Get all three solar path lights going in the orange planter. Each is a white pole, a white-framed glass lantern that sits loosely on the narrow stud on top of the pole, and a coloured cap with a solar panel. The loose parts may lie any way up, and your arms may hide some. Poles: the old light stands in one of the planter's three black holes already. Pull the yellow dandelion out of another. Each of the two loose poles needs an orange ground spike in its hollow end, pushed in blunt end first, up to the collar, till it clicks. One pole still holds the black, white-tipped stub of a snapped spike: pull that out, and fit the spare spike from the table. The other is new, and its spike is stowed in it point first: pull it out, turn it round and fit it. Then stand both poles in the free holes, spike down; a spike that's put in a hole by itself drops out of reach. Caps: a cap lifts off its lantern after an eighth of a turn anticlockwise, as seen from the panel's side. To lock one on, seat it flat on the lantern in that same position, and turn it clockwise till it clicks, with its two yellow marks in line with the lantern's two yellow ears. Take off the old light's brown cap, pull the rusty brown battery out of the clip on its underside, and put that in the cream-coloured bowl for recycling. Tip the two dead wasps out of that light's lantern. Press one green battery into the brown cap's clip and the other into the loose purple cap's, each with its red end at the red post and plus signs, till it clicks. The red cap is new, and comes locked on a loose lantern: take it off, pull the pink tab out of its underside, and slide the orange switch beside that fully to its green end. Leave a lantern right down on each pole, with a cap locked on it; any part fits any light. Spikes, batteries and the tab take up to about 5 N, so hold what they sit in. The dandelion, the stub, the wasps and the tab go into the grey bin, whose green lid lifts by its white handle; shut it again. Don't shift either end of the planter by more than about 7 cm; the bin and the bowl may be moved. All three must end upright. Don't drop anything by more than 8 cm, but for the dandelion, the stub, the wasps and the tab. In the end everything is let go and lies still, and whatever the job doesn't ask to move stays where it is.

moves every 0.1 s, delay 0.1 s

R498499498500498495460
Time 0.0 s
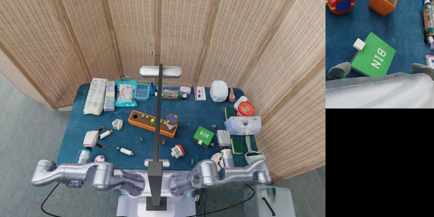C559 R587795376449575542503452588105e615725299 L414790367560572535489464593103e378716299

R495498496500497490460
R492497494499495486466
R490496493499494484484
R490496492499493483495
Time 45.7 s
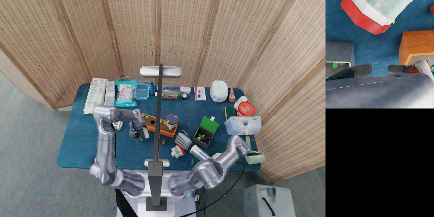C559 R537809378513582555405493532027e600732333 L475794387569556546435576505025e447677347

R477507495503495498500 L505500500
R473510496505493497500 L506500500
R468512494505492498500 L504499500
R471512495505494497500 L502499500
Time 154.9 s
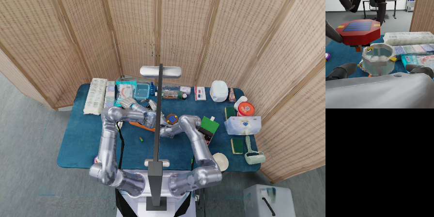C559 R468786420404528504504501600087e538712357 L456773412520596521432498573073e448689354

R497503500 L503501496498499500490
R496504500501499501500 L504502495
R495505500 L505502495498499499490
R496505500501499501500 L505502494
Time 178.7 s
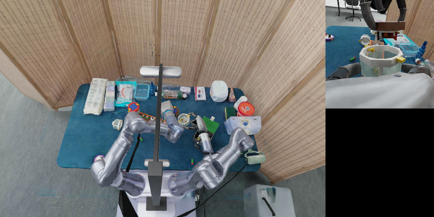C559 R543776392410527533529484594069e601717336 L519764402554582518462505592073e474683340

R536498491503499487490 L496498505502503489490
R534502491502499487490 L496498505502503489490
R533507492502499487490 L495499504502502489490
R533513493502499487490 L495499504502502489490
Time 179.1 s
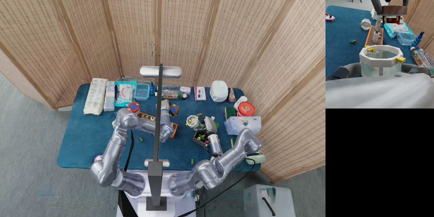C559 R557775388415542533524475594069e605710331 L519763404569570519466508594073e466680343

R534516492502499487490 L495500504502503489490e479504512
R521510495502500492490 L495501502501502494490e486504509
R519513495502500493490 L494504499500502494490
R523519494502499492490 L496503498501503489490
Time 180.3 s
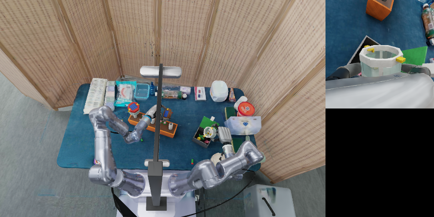C559 R587796382440571536507459591069e610722322 L510769399595530505488522597073e436692355

R512511498503500487490 L481521482495507490490
R510509497503500489490 L477525483494505492490
R505505498503500488490 L478525483493505492490
R502502500504500485490 L479523482494506490490
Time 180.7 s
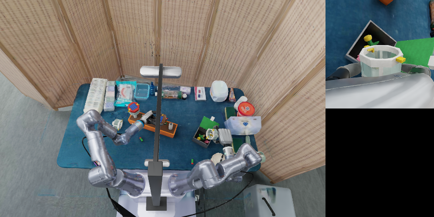C559 R592801381454580539498455589069e609727320 L501777393599516494501531595073e418703353

R499501501503500490490 L481521486495504494490
R497500501503500489490 L482521486495504494490
R497498502504500484490 L482520483495507491490
R494498502505500483490 L478525483494506492490
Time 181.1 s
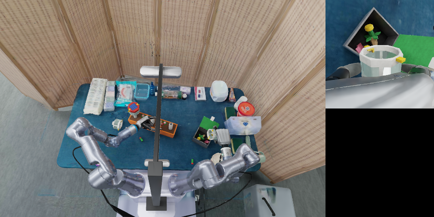C559 R592801381472586543488452587069e608730321 L495784386599502485513536592073e405713347

R493498502505500483490 L479523485495505493490
R492498501504500484490 L483520487496505493490e482527478
R491497501505500483490 L484519488496505494490e490522485
R491498501505500483490 L487515490497504495490
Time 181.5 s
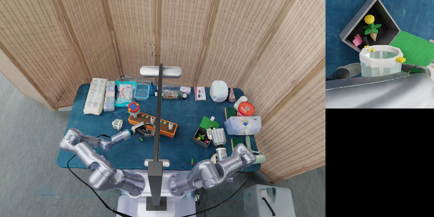C559 R590800382495587549475451584069e606735322 L487792380597489478525541588073e395723338

R490499501504500484490e496515495 L488514490498504496490
R490499500505500483490e497515492 L491512491498503496490
R489500499505500484490 L492511492499502497490
R489501499505500483490 L495507494499502497490
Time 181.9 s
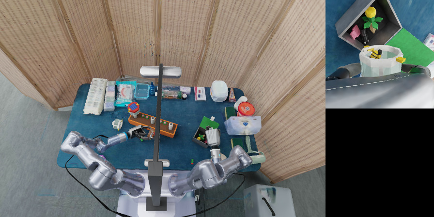C559 R587799382518582555462454581069e604741322 L483797377595482474532542585073e396728337

R489500500505500483490 L495506495498502498490
R487501499505499483490e493518491 L496505495499502498490
R487502498505499482490e494518487 L497505495499502498490
R487504497504500483490 L497505495499501498490
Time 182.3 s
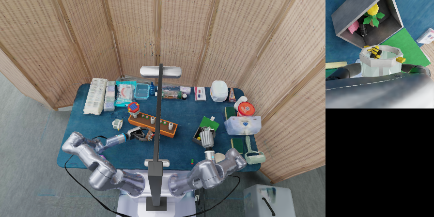C559 R582799382539569561450461577069e599748321 L481799375593478472535543583073e397730337

R486504498504500483490 L497506495499501498490
R485504497505499483490 L498504496
R484504497505499483490e489518488 L499502497
R486504497504499484490e491516486
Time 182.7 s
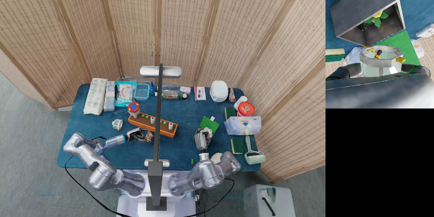C559 R577800381556552565441470575069e595756318 L480801374593476471537543582073e397733337

R489505497503500487490
R493503498502500493490
R494503498501500495490
R495503498502500493490
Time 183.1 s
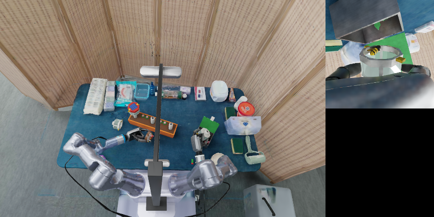C559 R573801380563540567437477574069e591761315 L480801374593476471537543582073e397733337

R493504498502500492490e496508490
R493503498502500492490e497507489
R493503498501500492490
R493503498501500492490
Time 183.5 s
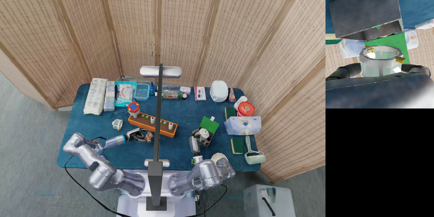C559 R571802379567531567435482574069e589763312 L479801374593476471537543582073e397733337

R495503499501499496490
R498502499
hold
hold
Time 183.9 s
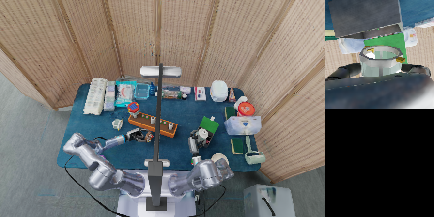C559 R570803379568527568434484573069e588764312 L480801373593476471537543582073e397733337

hold
R503500500498500505490
R507499502497500511490
R512498503496500515490
R514497503496500517490
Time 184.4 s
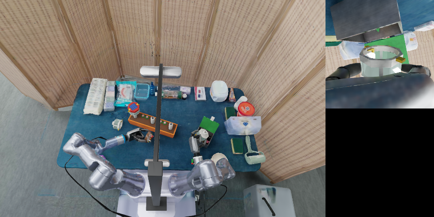C559 R571803379566534568435481573069e590763312 L480801373593476471537543582073e397733337

R514496504495501518490
R514496504495501519490
R514496504495500519490e519482497
R514496503495500518490e518481496
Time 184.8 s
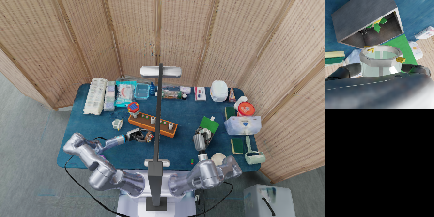C559 R577802380551557564443467575069e597756313 L480801373593476471537543582073e397733337

R514496503495501518490
R513497503495501518490
R510496504494500518490
R506495504493499517490
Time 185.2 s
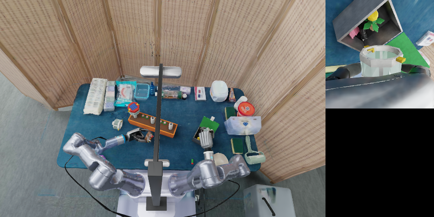C559 R582800382533574559454458578069e604747312 L480801373593476471537543582073e397733337

R499493505492498517490
R495493505492498517490
R489491506491497517490
R485491506490497516490
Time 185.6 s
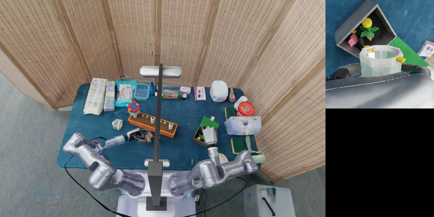C559 R581798383510586550463456582069e609736315 L480801373593476471537543582073e397733337

R481489507490496516490
R478490507490495516490
R478489507490495515490
R477490507489495515490
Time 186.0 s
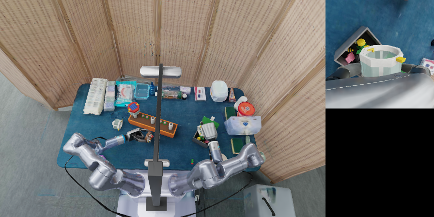C559 R573794386485592537468460586069e611723319 L480801373593476471537543582073e397733337

R478490507489495515490
R478489506489495515490
R478490506489495515490
R477490507490495515490
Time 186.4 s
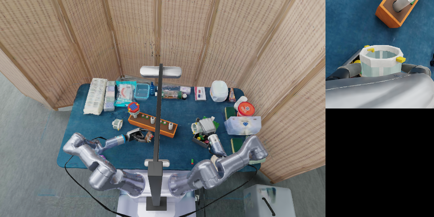C559 R564789388461590521472467590069e609710323 L480801373593476471537543582073e397733337

R478492507490495514490
R479493507490495514490
R479495507490495514490
R479496507490495514490
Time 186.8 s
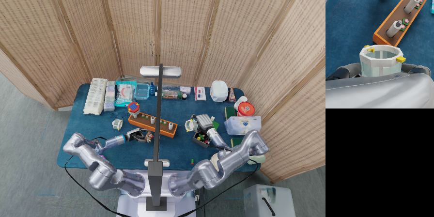C559 R554786391439579504473474593069e607702326 L480801373593476471537543582073e397733337

R478497507490495515490
R478498507491494514490
R478500506491494514490
R478500506490494514490
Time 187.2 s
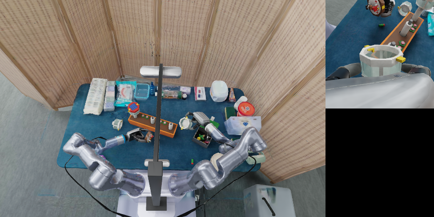C559 R545784393422562489473482595069e605701329 L480801373593476471537543582073e397733337

R478501506490495514490
R478501507491495514490
R478501506491495515490
R478501506491494515490
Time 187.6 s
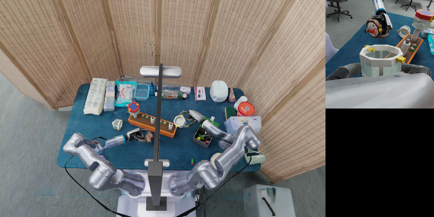C559 R536784396411539476470490595069e602706334 L480801373593476471537543582073e397733337

R479501505492495513490
R482501505493495511490
R489500503496497507490
R491501502498498505490
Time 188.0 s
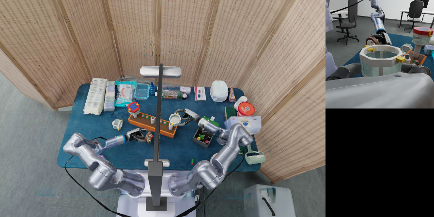C559 R528783398408519467466496594069e597714340 L480801373593476471537543582073e397733337

R490500502496498507490
R492500502497498505490
R494500502498499503490
R493499502497499504490
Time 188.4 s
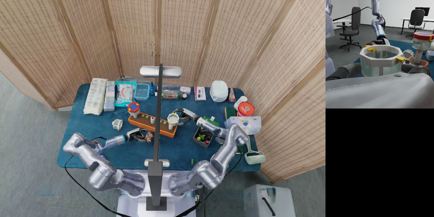C559 R525783399407510464464497593069e595718342 L480801373593476471537543582073e397733337

R495500501498499503490
R496501501499499502490
R495502502499499503490
R496504501
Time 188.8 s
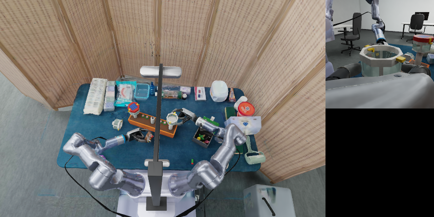C559 R524784399407505463463499593069e594720343 L480801373593476471537543582073e397733337

R498506500
R500504500
hold
hold
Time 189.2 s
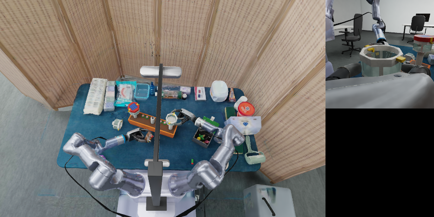C559 R523785399408504462462498593069e592723344 L480801373593476471537543582073e397733337

hold
R500505501499500501490
R501509502
R501511500
R501508500
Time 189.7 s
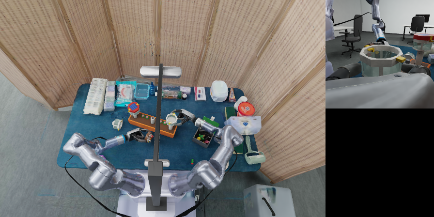C559 R523788400407503462462499593069e592725344 L480801373593476471537543582073e397733337

R500507500
R500506500
R500506500
R500506500
